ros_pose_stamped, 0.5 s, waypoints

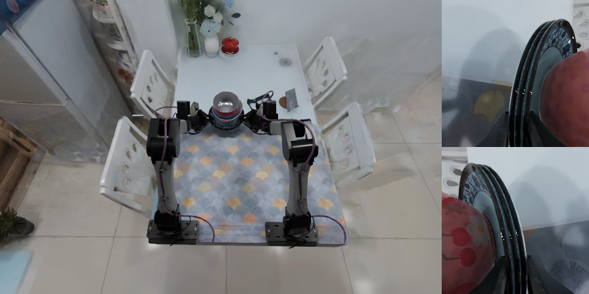R 530 -52 73, 53 67 -51, -13 -54 -84, 14. L 529 107 70, 55 -66 -51, 12 -54 83, 14. Camera -191 31 976, 52 2 -85, 2 -100 -1
right_pose: {position: {x: 0.5301, y: -0.0521, z: 0.0727}, orientation: {x: -0.849, y: 0.187, z: -0.216, w: 0.444}}
right_gripper: {position: 0.0141}
left_pose: {position: {x: 0.5294, y: 0.1069, z: 0.0700}, orientation: {x: 0.848, y: 0.188, z: 0.225, w: 0.441}}
left_gripper: {position: 0.0139}

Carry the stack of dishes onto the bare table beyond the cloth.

right_pose: {position: {x: 0.6151, y: -0.0044, z: 0.1068}, orientation: {x: -0.835, y: 0.181, z: -0.255, w: 0.453}}
right_gripper: {position: 0.0000}
left_pose: {position: {x: 0.6134, y: 0.1544, z: 0.1065}, orientation: {x: 0.833, y: 0.182, z: 0.257, w: 0.455}}
left_gripper: {position: 0.0000}
